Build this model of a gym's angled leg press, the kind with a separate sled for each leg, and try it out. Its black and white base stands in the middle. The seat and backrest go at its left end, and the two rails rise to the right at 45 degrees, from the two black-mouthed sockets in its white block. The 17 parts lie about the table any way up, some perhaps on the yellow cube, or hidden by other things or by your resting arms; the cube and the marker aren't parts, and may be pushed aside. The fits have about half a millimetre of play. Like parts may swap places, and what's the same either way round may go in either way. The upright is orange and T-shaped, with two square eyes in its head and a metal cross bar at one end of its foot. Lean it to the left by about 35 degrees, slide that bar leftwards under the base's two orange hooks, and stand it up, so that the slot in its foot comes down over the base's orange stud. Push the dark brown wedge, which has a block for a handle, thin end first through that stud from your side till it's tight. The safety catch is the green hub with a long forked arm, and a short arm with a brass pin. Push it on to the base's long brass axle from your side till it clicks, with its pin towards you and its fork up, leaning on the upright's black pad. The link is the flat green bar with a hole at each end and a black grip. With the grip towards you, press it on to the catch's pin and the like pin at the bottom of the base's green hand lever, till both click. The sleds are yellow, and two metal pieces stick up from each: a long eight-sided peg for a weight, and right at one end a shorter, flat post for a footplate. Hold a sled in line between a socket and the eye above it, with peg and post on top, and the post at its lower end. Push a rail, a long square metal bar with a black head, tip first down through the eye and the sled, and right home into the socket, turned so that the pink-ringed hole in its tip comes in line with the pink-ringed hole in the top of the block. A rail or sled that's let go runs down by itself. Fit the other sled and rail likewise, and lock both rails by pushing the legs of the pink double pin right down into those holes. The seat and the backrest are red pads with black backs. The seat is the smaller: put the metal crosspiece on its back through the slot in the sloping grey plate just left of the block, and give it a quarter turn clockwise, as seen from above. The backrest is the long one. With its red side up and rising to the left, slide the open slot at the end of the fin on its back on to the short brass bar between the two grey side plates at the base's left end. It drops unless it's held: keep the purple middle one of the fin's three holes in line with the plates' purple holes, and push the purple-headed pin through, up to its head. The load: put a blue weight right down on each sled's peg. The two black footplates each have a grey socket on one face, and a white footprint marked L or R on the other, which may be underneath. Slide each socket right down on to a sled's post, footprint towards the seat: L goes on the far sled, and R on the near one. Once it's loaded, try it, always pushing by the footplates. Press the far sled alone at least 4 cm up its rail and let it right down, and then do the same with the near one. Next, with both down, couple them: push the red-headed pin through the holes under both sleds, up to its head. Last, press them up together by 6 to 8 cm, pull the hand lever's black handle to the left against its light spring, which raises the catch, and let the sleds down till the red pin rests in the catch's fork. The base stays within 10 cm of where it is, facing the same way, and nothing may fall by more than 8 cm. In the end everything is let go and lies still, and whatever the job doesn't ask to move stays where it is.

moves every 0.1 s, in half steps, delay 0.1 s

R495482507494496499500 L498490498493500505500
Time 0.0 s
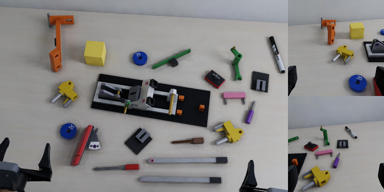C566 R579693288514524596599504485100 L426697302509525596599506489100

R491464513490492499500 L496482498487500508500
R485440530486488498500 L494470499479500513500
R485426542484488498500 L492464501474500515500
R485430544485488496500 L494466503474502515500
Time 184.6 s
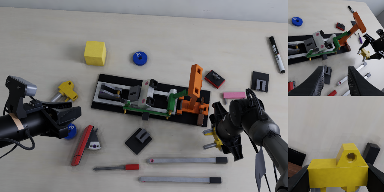C566 R555723312494600501526503404064 L461664312569552551572454449031

R414460458495514527490 L480530482524504517500
R411460464497512529490 L485526492522504514500
R410460468498510530490 L488522501521504510500
R408462471498510530490 L494518503519504506500
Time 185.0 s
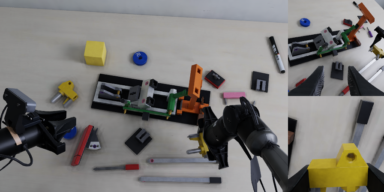C566 R542718306481598500518504402064 L457670309566552555574467442031

R406464473496508531490 L500516502517506504500
R406466475496508531490 L502514502515508504500
R405466477494506531490 L502512502512506503500
R403466479492506531490 L502508502510504503500
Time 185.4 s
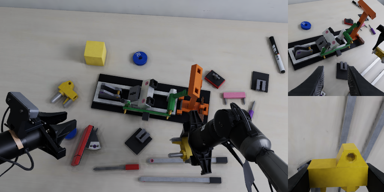C566 R529715301467594498514502401064 L457672309567550555572474436031

R403468481490506531490 L502508502506502501500
R401464496494504531490 L502504502
R400462510496502531490
R403460517498502530490
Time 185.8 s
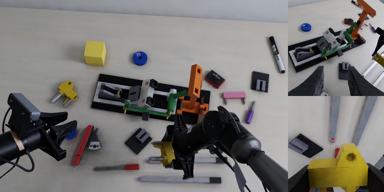C566 R515712298454588493511498401064 L457673309567549556572477434031

R407456527502500530490
R407452533503498528490
R410450537507498527490
R412446541509496527490
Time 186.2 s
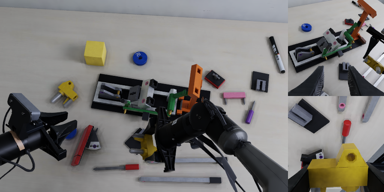C566 R501707302443582493510498401064 L457674310567549556572477435031

R416444542509496527490
R418442542511496527490
R418440540511494527490
R416438540511494527490
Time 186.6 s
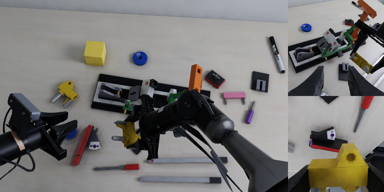C566 R489702309434575495512503401064 L457674310567549556572477435031

R429444533511494523490
R437448528511494521490
R442450521511494521490
R446452518508496519490
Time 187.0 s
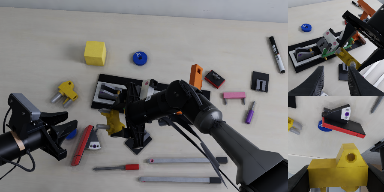C566 R480696315427568497513509401064 L457674310567549556572477435031

R453456514508496517490
R459460511506496515490
R465462508506496515490
R470464506506496513490
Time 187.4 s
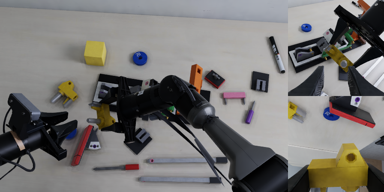C566 R474693318423564497514512402064 L457674310567549556572477435031

R472466503505496511490
R472466503505496511490
R472466503505496511490
R474466503505498511490
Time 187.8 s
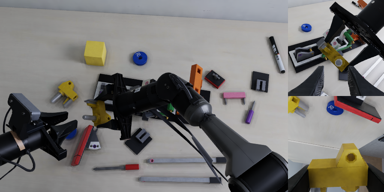C566 R471692319421562498514514402064 L457674310567549556572477435031

R478468501505498511490
R482470498505498509490
R486472498503498508490
R488474499503498508490
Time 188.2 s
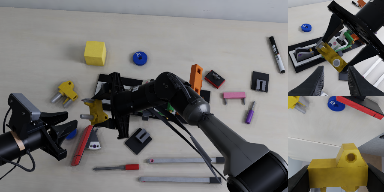C566 R470691319420560497514515402064 L457674310567549556572477435031

R488474499503498508490
R488476497503498508490
R488474497503498508490
R488474497505498507490
R488474497505498507490
R488474497503498506490
R490476497503498506490
